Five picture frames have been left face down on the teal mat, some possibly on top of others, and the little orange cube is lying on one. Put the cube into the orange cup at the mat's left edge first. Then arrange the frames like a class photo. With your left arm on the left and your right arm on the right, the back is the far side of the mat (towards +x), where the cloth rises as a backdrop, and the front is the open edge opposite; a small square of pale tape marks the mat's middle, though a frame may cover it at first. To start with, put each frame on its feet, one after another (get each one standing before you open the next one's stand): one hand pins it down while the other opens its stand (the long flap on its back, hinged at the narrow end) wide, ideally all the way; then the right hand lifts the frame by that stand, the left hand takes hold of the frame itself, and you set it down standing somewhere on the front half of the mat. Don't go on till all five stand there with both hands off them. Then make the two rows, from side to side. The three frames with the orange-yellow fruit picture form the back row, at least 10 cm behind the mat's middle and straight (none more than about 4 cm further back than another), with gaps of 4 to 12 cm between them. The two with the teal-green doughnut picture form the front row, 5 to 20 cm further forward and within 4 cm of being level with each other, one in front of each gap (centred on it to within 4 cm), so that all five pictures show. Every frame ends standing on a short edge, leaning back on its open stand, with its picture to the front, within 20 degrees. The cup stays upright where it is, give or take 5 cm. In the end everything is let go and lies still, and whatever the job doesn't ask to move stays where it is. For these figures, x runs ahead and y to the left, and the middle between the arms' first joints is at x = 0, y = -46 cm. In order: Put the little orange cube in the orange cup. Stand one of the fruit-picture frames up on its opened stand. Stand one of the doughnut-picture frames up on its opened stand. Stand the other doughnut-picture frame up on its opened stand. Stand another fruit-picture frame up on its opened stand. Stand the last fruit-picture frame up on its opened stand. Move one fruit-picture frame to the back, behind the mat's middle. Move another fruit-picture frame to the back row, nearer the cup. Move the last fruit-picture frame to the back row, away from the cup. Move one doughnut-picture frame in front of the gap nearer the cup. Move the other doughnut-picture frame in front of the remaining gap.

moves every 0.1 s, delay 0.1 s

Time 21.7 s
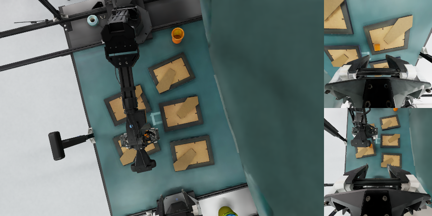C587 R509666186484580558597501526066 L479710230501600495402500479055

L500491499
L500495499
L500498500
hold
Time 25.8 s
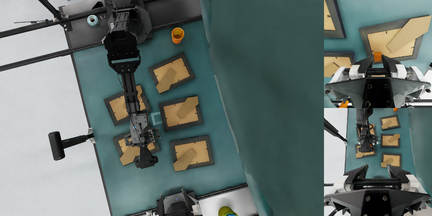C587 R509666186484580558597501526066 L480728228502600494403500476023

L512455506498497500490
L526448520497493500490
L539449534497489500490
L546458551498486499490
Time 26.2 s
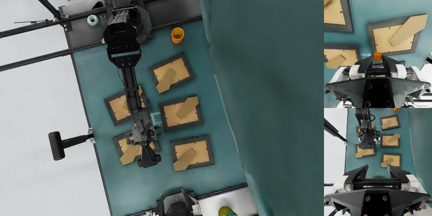C587 R509666186484580558597501526066 L484718233502600495404500472023

L546465561499485500490
L540470567499485499490
L534474569500485500490
L527479573500485500490
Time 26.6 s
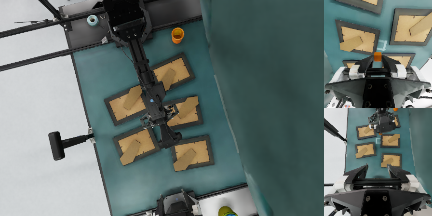C587 R509666186484580558597501526066 L500707255503600496410500456023

L524484576500485500490
L520489577500485500490
L516494578501486500490
L513498580501486500490
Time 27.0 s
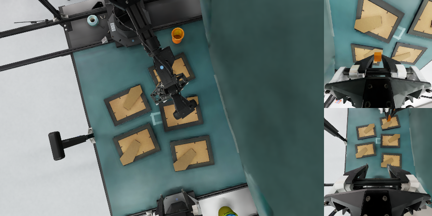C587 R509666186484580558597501526066 L508702281503600497419501441024

L511502581501487500490
L509505581501488500490
L508509580501489501490
L510510580501490501490
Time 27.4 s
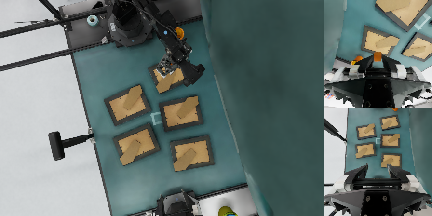C587 R509666186484580558597501526066 L512701309504600498429501430024

L512510579501492501490
L510509575501493501490
L507509571501494502490
L502508552500496502490
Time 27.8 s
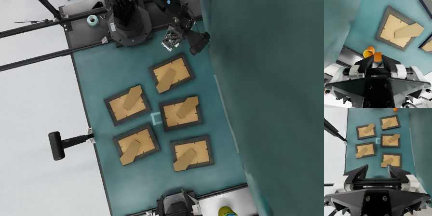C587 R509666186484580558597501526066 L517703337505600499434502425024

L499507536500497502490
L497506516
L497505506
L497505501
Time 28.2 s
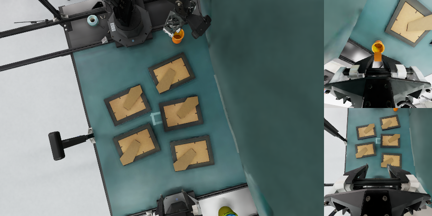C587 R509666186484580558597501526066 L517704349505600499437502423024

L497505500
L498504500
L499503500
L500502500
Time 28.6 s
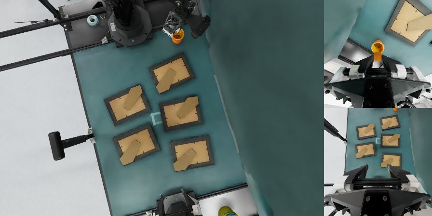C587 R509666186484580558597501526066 L517704349504600499437501423024

hold
hold
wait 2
L501508499
L503516499
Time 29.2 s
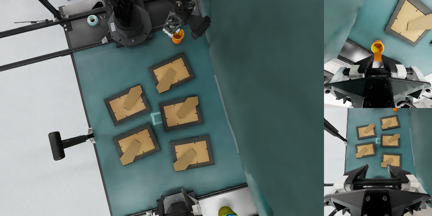C587 R509666186484580558597501526066 L517705349503600499437501423024

L502525499
L503528498
L502526498
L500524499
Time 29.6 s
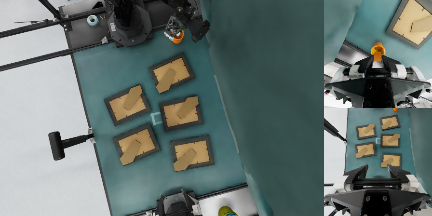C587 R509666186484580558597501526066 L518713348503600499437501423024

L499520499
L499516499
L498510499
L499504499
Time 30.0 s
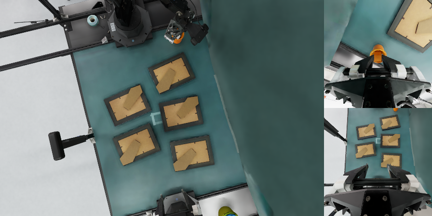C587 R509666186484580558597501526066 L518720348503600499437501423024

hold
hold
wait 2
L499500499500500500514
L499500500500500500507
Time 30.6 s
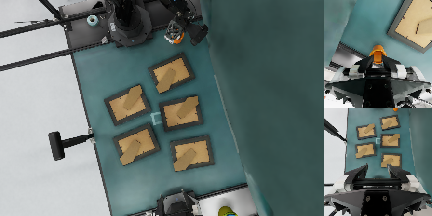C587 R509666186484580558597501526066 L518720348503600499437501423024

L499500500500499500505
hold
hold
hold
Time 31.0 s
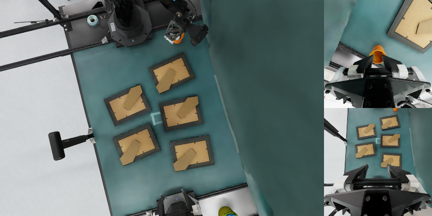C587 R509666186484580558597501526066 L518720348503600499437501422028

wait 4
R498503503499502501500 L500492500
R496504507497504502500 L500484500
R491508513494507502500 L506472488498503497500
R488510517492510503500 L516461475495506494500
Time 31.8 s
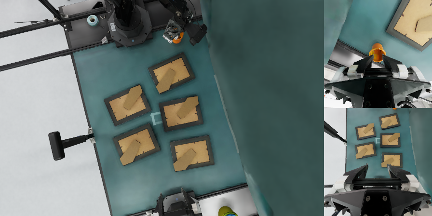C587 R508667188485581557598503522066 L516718348501600499437500422029

R485511519492510502500 L522470451490510490479
R485511519493510502500 L525483434486513488479
R484512519494510501500 L522492422484515487488
R483512518494511501500 L519496418484514487500
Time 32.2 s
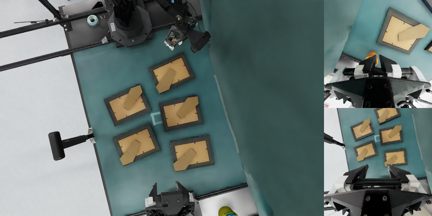C587 R503672194489586549599508508066 L521711332509599488428498430007

R481513517495510500500 L512497416484513488500
R480514516495510500500 L507497415483513489500
R480515515496510500500 L499495416483512489500
R480515515497510500500 L494494416483511489500
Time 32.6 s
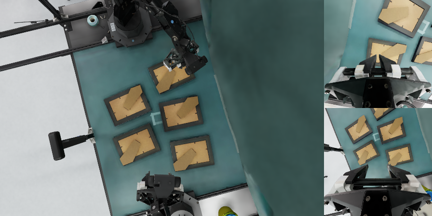C587 R496678200495590542599509492066 L522713304516593468418495443007

R479515514498510499500 L487493417483510490500
R478516512498510499500 L482492418483509491500
R477517511499509498500 L476491421483508491500
R478517510499509498500 L470492423483508491500
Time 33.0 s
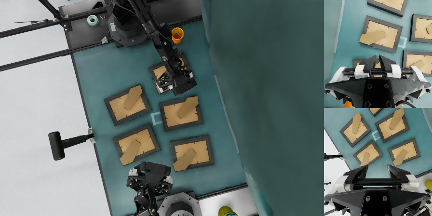C587 R489685205502593538597507478066 L515714277519584450411493455007

R478517508500508498500 L463492427483507492500
R478517508501508498500 L459491430484506492500
R478518506501507498500 L452492435484505492500
R478517505502507498500 L448492438484505493500
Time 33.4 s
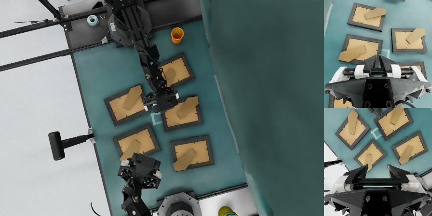C587 R481694208509593535594504467066 L500715254520573435407494464007

R478518504502507498500 L442492445484504493500
R479518503502507498500 L438493450485503493500
R479518502503507498500 L434494458485502492500
R479518502504507498500 L430495465486502493500
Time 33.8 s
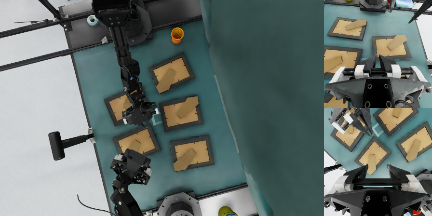C587 R473702209515593534590501457066 L479717238521561424405495470007

R481516500503505499500 L433495475487501493500
R483514500503504499500 L437495481487501493500
R487510500503504499500 L453493487489500494500
R490506500503503499500 L465492491491500495500
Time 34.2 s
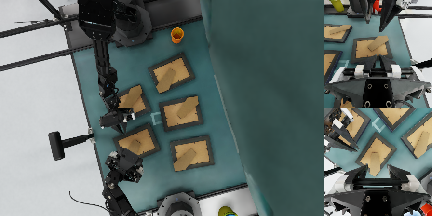C587 R467711209520592534587500450066 L455720231523551417404499473007

R494499500503501500500 L484489492494499497500
R498495500 L496489493496499498500
R500493501 L501488492496500499500
R500493500 L502488492496500499500
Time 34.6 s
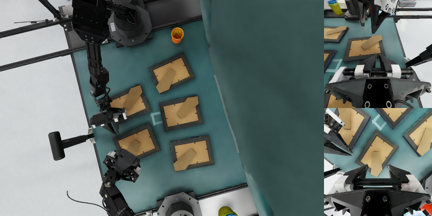C587 R465713208521592534586500448066 L448720231525547415404501473007

R500493500 L501488492497500499500
R500493500 L502488493497500499500
R500493500 L502490494
R500494500 L502491496
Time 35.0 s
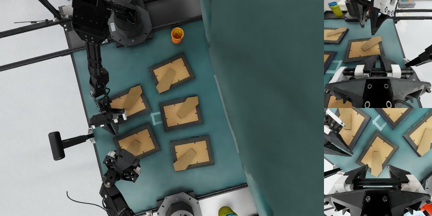C587 R465713208521591535586500449066 L448719230525546415404501473007

R500495500 L501494497
R501498500 L500495499
L499495499
L500496499
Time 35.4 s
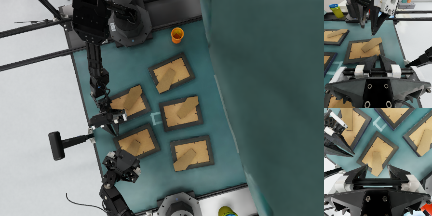C587 R465711209520591536586501449066 L448718229525545414404501473007

L500497499
hold
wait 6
R500507502 L502506496
R499515504 L503512492
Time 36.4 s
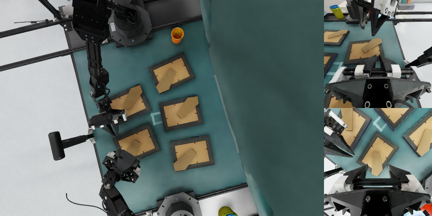C587 R465711209520591536586501449066 L448717229525544414404501473007

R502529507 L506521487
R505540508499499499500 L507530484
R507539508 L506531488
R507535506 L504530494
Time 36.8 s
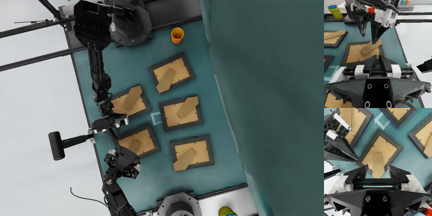C587 R464719211519591537586503450066 L450721224525543413404501473007

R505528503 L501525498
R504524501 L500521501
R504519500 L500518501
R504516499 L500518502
